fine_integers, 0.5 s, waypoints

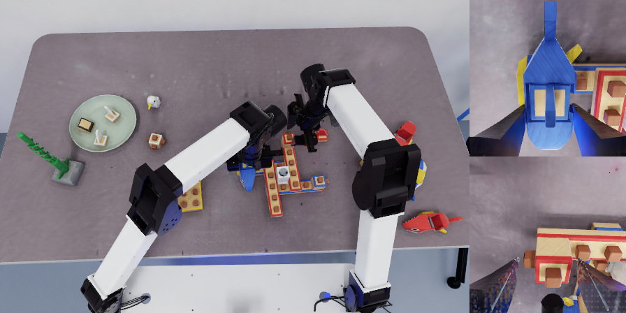R 420 -164 67, -3 27 -96, -99 -12 0, 51. L 325 -38 63, 0 0 -100, 10 -99 0, 40. Camera 2 5 866, 41 -1 -91, 0 -100 1
42049,-16358,6746,-22037,19555,3010,5123,32510,-3816,6300,-31349,-1627,34,3982

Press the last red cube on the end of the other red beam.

39165,-25893,9096,-26780,9728,-750,5556,32154,-3503,4799,-31061,-1612,554,0
